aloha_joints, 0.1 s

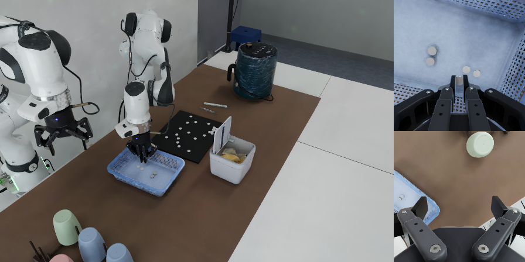R joints 1 -24 -6 -122 -2 99 38, 430 -444 321, 0 0 -100, -66 -75 0, 88. L joints -37 38 -23 -84 16 119 10, 443 -150 59, -1 1 -100, -95 -33 0, 13. Camera 1109 -836 943, -40 68 -62, 85 52 1
[-0.644, 0.664, -0.408, -1.463, 0.282, 2.078, 0.173, 0.15, 0.019, -0.417, -0.102, -2.136, -0.042, 1.729, 0.670, 1.00]

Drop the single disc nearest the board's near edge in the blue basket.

[-0.646, 0.678, -0.407, -1.449, 0.285, 2.078, 0.171, 0.00, 0.019, -0.417, -0.102, -2.136, -0.042, 1.729, 0.670, 1.00]
